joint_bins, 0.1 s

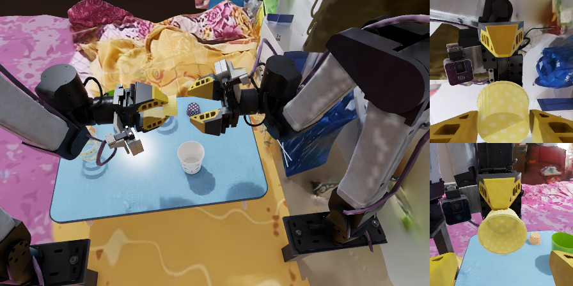R joints 24 108 30 77 -65 0, 259 -28 240, 0 100 -1, 100 0 -2, 73. L joints -23 107 29 77 67 91, 258 37 241, 0 -100 -1, 0 1 -100, 40. Camera -101 -4 662, 52 -11 -84, -12 -99 6

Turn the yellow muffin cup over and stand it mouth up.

128 128 128 128 128 128 196 128 128 128 128 128 128 104
